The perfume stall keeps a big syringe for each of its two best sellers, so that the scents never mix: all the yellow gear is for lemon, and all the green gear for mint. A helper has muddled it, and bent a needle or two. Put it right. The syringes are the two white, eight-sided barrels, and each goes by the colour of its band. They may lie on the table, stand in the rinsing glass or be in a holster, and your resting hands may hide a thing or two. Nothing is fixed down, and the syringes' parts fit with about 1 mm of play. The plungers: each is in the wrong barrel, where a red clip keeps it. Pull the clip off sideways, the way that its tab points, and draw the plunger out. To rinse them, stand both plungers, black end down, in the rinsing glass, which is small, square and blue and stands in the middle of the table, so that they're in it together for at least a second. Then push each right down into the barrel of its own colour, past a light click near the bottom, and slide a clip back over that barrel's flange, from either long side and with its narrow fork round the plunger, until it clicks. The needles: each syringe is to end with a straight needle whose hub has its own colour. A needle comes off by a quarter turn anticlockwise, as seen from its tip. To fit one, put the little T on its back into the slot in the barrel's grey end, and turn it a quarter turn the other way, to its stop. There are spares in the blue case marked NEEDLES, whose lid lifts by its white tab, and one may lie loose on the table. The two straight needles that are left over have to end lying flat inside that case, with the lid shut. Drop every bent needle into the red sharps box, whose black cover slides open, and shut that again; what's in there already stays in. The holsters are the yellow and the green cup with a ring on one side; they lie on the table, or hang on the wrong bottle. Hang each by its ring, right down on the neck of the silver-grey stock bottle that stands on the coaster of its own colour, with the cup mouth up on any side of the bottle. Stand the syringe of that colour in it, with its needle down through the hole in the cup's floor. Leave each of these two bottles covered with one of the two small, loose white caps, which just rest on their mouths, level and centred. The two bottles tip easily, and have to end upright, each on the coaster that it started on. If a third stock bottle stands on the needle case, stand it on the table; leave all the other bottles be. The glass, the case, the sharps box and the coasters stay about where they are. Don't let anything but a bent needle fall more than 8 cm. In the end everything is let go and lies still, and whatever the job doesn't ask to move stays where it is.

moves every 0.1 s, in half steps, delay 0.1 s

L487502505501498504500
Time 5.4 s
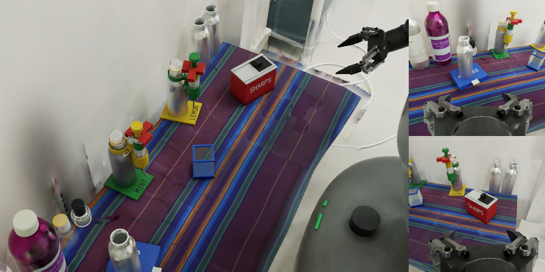C552 R581734489421559516522502598098e704696413 L504735342440560553566500575096e639699292

L473506513505496507500
L452512523508492512477e479512492
L439516528509490516477e472514486
L453518529510494512483
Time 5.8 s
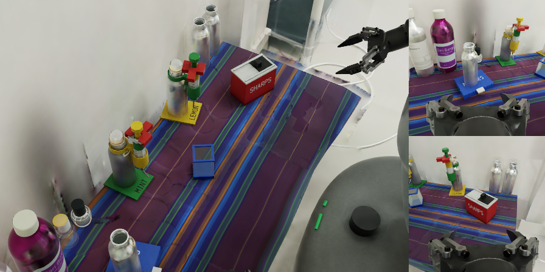C552 R581734489421559516522502598098e704696413 L496736345433553552562502578084e636702293

L451518531510492510500
L442518533510490512500e467528501
L441516539511490515500e461522492
L445520540512490513500
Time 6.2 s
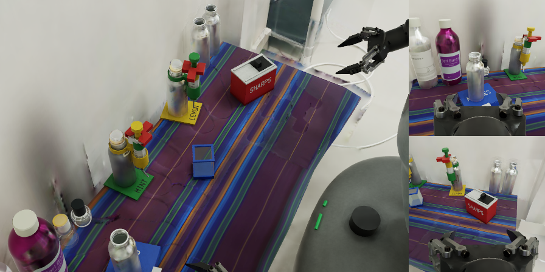C552 R581734489421559516522502598098e704696413 L485738351425543551557503582074e630707294

L449520541510490510500
L456518534509490508500e463522501
L466514526507492507500e466508479
L477514524505496505500
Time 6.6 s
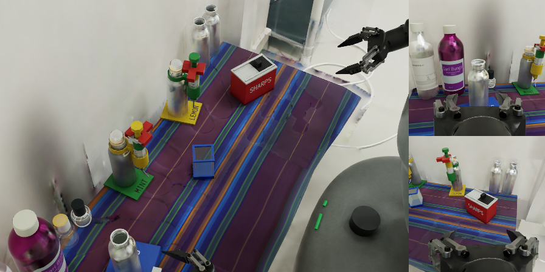C552 R581734489421559516522502598098e704696413 L475740358418533547550501586074e624712296

L482512521505496503500
L483508515504496503500e477504485
L485508511502496502500e473496472
L489506512
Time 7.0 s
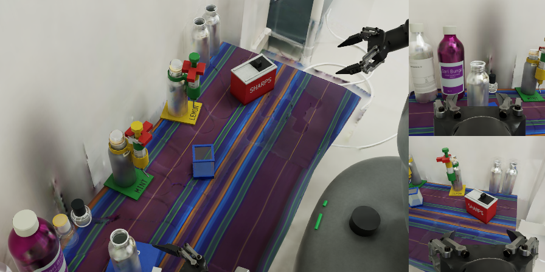C552 R581734489421559516522502598098e704696413 L471742361416529545548500588074e619714294

L492506511502498500500
L490504508504498503500
L492506509e481496482
L493508507502498500500e478494475
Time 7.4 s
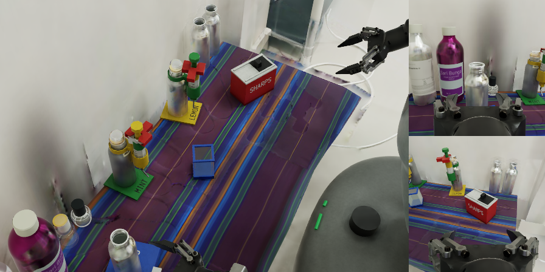C552 R581734489421559516522502598098e704696413 L469742363415527545547500589074e616714293

L495504505
L499506504
hold
hold
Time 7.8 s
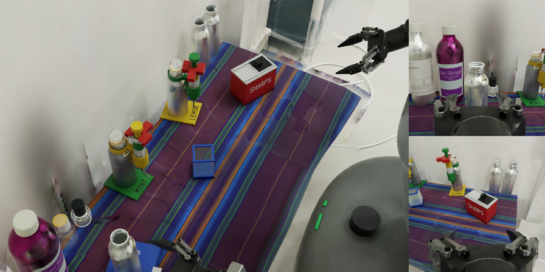C552 R581734489421559516522502598098e704696413 L468743364414526545546499589074e614714290

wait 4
L495502503
L489502504
L480506508
L475510511498498500500
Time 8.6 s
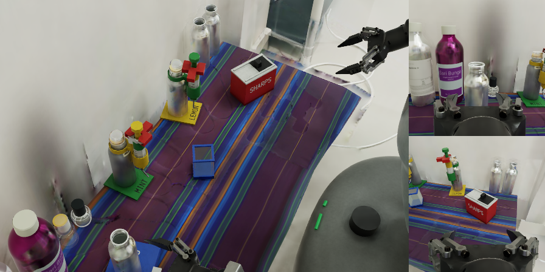C552 R581734489421559516522502598098e704696413 L466743365414526545546499589074e612715291

L473512515e464510497
L473512515e462508494
L477510512
L484508509
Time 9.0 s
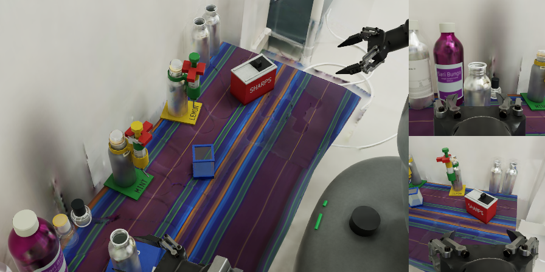C552 R581734489421559516522502598098e704696413 L461745367414526544545500589074e606717291

L493506505500500500460
L498504500500500500460
L500502498500500500460
L500502500500500500460
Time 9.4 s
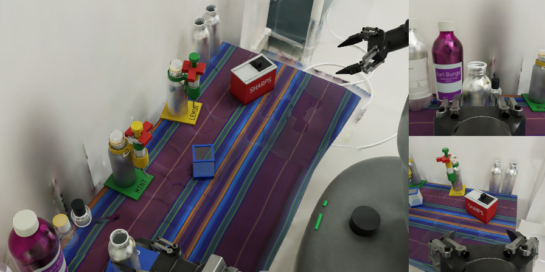C552 R581734489421559516522502598098e704696413 L459745368414526544545500589052e604718292

L500502500500500500460
L500502500500500500460
L502492500
L502484498
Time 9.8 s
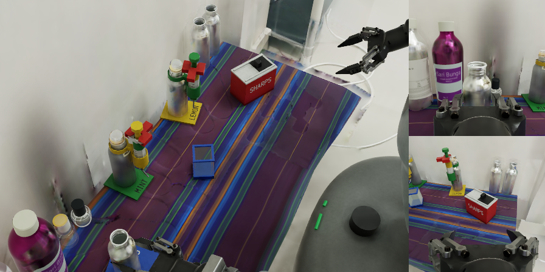C552 R581734489421559516522502598098e704696413 L459745368414526544545500589052e604718292

L494470491
L483460482
L466470465
L455484452498502502490
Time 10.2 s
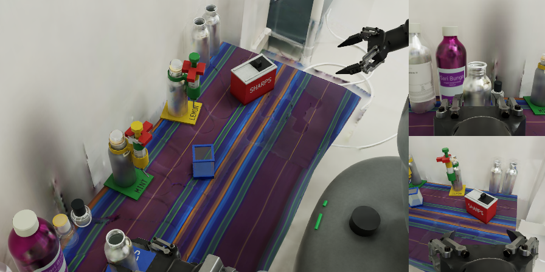C552 R581734489421559516522502598098e704696413 L458741366414527544545499589052e603717290

L464496458
L466502458
L460508455
L450506443
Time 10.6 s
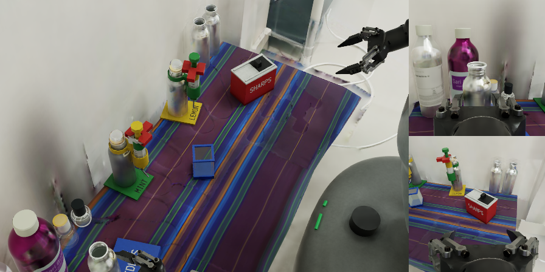C552 R581734489421559516522502598098e704696413 L450741358415527545546500589052e598716287

L455510448
L461514453
L466514458502498500490
L477508473
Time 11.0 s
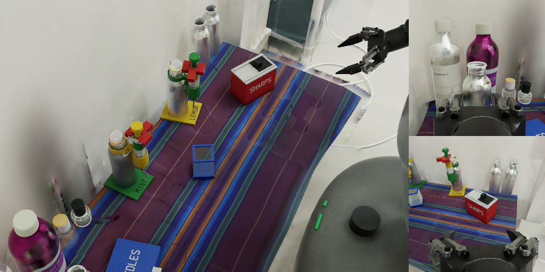C552 R581734489421559516522502598098e704696413 L442744348414527544546500589052e592716285

L485512483
L488514487
L490516488
L492512490
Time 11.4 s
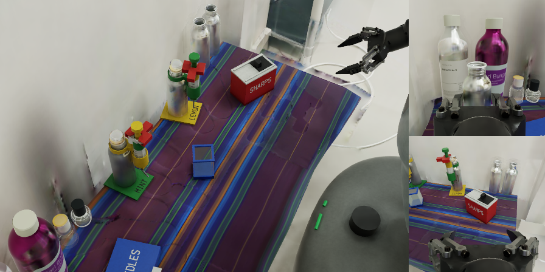C552 R581734489421559516522502598098e704696413 L439747344414527544545500589052e590716285

L493508494
L496506497
L498508502
L498508502
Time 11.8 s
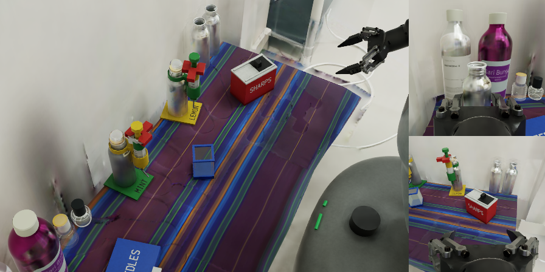C552 R581734489421559516522502598098e704696413 L438749343414527544545500589052e589716285

L500508502
L500506502
hold
hold
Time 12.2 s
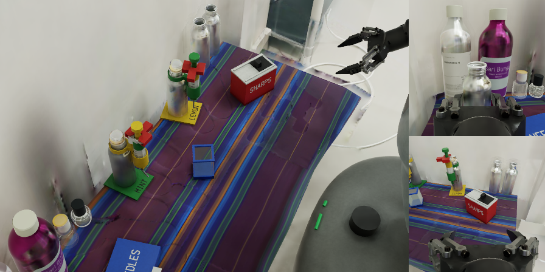C552 R581734489421559516522502598098e704696413 L438751343414527544545500589052e589716286

hold
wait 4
L500498500500500500517
L500498500500500500517
L500498500500500500516
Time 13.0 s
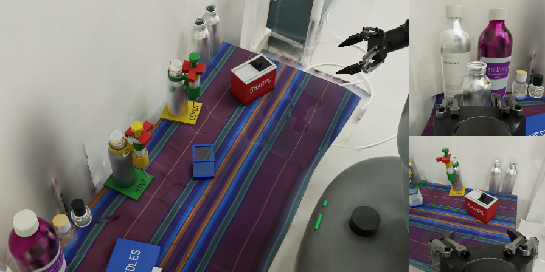C552 R581734489421559516522502598098e704696413 L438751343414527544545500589058e589716286

L500502498500500500505
hold
hold
L500504498
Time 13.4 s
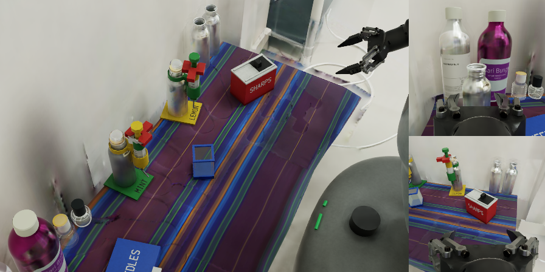C552 R581734489421559516522502598098e704696413 L438751343414526544546500589068e589716286

L507502495
L514500493
L535496489
L550492486
L563502501500494500500
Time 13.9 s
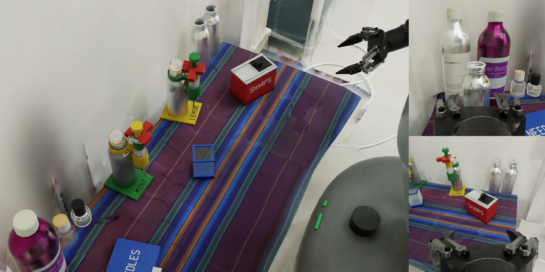C552 R581734489421559516522502598098e704696413 L442750341414527544545500589068e593715285

L566510515500490500500
L554512523
L547514528500494498460
L551522533500492498460
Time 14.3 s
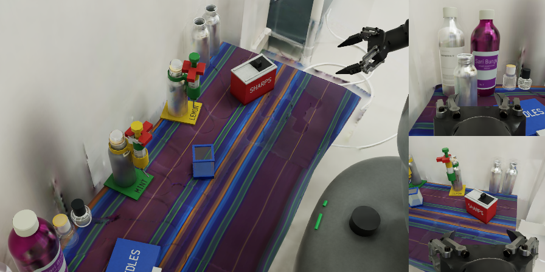C552 R581734489421559516522502598098e704696413 L453752343412527539540500591063e605714287

L562530547501492496460
L557528540500490498469
L558526544500490498481
L559530543500490498491
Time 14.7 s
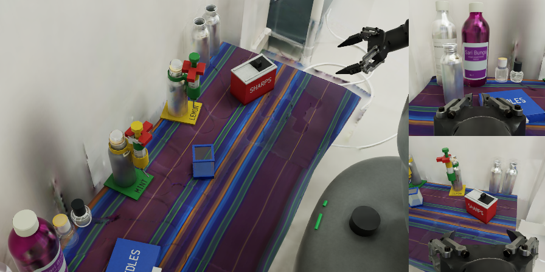C552 R581734489421559516522502598098e704696413 L464758350410528532534500594012e614715292

L559528543500490498500e524490501
L556528538501492496500e511488486
L548524536500494498500
L537518528
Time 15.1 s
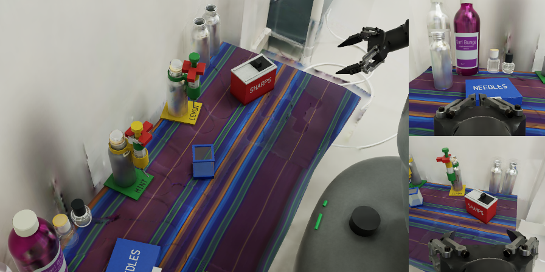C552 R581734489421559516522502598098e704696413 L475763358408529526527500596005e619714294

L532518523500496498500e495494485
L526516513498496498500e483492472
L521514517498498498500
L518512512
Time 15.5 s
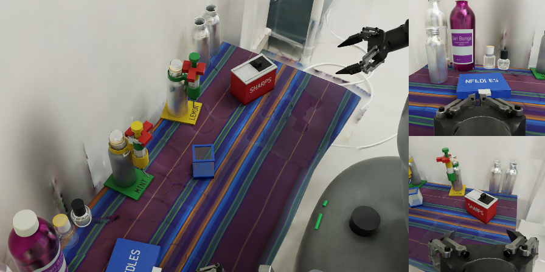C552 R581734489421559516522502598098e704696413 L480766362407530523524500597005e619713293

L514510509e485496483
L513508507500498498500e478496475
L511508508
L511506508500498500500
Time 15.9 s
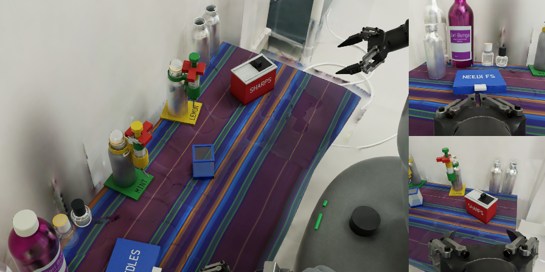C552 R581734489421559516522502598098e704696413 L483767363407530522523500597005e617713291

L509506506
L509508506e483498484
L504504501e479496482
hold
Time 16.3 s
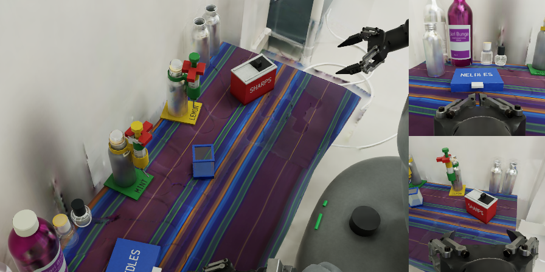C552 R581734489421559516522502598098e704696413 L484768364407530521522500598005e616713290

hold
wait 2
L495506503
L489510504500498498500
L476512507
